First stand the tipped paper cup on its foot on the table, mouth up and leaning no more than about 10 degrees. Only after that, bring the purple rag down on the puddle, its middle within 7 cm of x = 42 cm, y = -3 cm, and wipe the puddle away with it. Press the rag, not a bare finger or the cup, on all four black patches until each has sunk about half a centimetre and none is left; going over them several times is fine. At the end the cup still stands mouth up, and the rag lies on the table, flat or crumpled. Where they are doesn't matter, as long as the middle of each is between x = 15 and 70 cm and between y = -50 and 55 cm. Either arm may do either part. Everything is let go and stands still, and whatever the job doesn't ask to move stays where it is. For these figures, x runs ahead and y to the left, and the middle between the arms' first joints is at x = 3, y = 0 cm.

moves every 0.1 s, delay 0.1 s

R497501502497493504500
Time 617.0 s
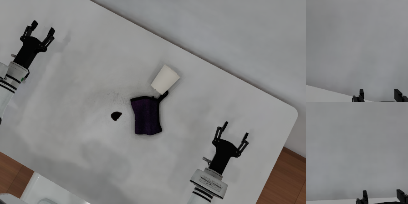C579 R561770284548508587588497452062e497718197 L413770364544506590588477459063e365719266

R494502504494486509500
R495501501489482510500
R494501502486479511500
R490497506482479510500
R486493512479479510500
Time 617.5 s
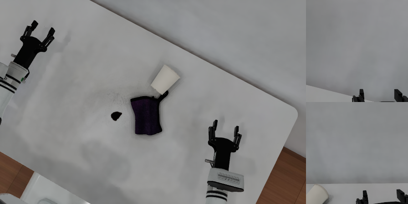C579 R552774288511535593597516483062e506713189 L413770364544506590588477459063e365719266

R479488518479483506500
R477487521478487504500
R470486524480491501500
R472487524482496499500
R470488524486499497500
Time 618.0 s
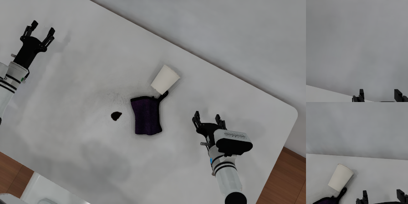C579 R536773296488569571596526491062e522696194 L413770364544506590588477459063e365719266

R471490524488502496500
R470491523491504496500
R470492524493505495500
R470496521495507495500
R479495517499503496500
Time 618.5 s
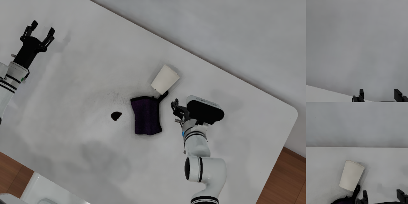C579 R522773305500582558594519472062e525683208 L413770364544506590588477459063e365719266

R474501514499504496500
R470511512498515496500
R454515516500516495500
R453518514502516496500
R456520510502516497500
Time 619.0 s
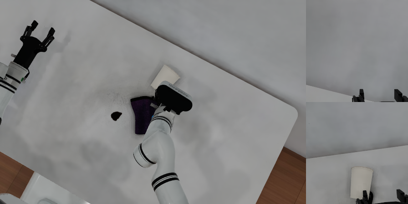C579 R509777312521580555585513449062e515690220 L413770364544506590588477459063e365719266

R467516506502512498500
R475512504502508499500
R489506501501504499500
R494502500
hold
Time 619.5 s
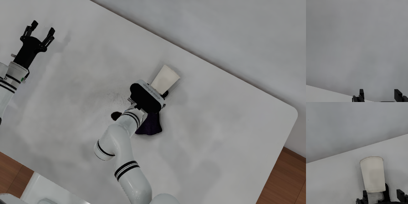C579 R500781313531578554577512438062e501700227 L413770364544506590588477459063e365719266

hold
hold
R502505507
R506510513500499500500
R509514517499498499500
R509516518499498499500
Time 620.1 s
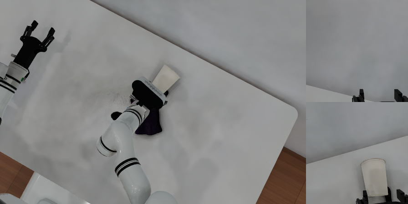C579 R503786318531578554579511439062e498700229 L413770364544506590588477459063e365719266

R506515516
R504515512500499500500
R501514507
R499513504
R498512503
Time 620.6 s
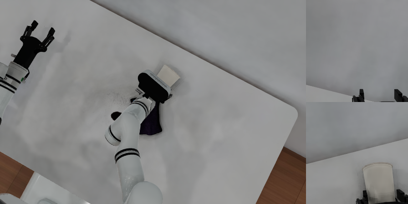C579 R505792323531578554580510440062e491701233 L413770364544506590588477459063e365719266

R498510502
R498507501
R499505501
R499502501500499501495
R499501501500500500495
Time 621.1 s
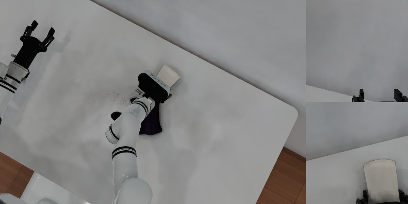C579 R505795324530579554580510441061e486702234 L413770364544506590588477459063e365719266

R501500500500500500494
R500500500500500500494e502497502
R500500500500500500494
R502500500500501500494
R502500500500501501495
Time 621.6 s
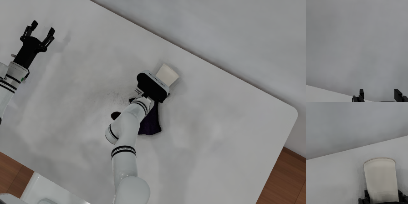C579 R505795324530578554580510441055e486701235 L413770364544506590588477459063e365719266

R501500500500500501495
R500500500500500500507
hold
hold
hold
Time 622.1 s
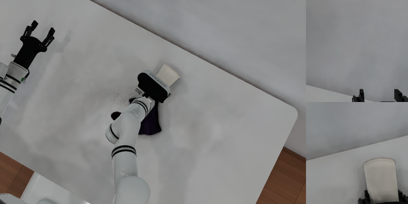C579 R505795324530578554580510441055e488701234 L413770364544506590588477459063e365719266

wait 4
R500493497
R500487495
R505484484
R508483474499500499500
R510488460498499498500
R510491451
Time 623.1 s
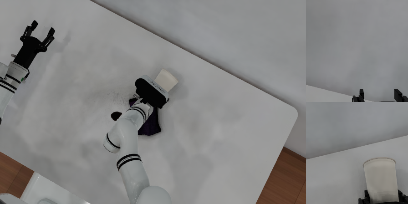C579 R504788315530578554581509442055e500700226 L413770364544506590588477459063e365719266

R509497443498500498500
R509500441498499497500
R508505441498499497500
R508507441497500498500e513513451
R507512444496500499500e508513452
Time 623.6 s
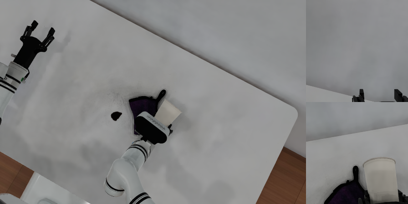C579 R507788284533579552583503444055e513702207 L413770364544506590588477459063e365719266

R506518445495500500500
R505518450491500503500
R505514457488500507500
R505507466485500510500
R506502469482500512500e519472504
